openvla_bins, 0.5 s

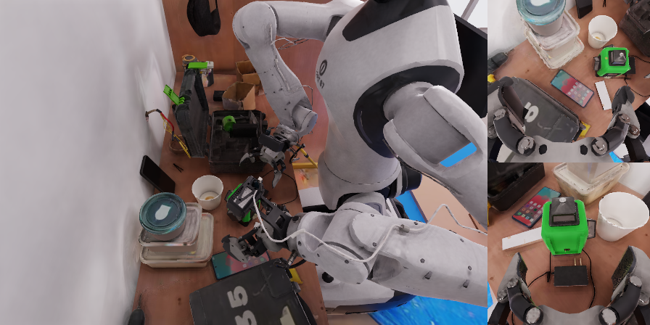R 36 48 862, -59 78 -19, -78 -49 40, 119. L 1 134 598, -65 6 76, 57 -62 54, 120. Camera 790, 0 -66 -76

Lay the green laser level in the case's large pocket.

126 137 132 120 122 131 255 128 128 128 128 128 128 255
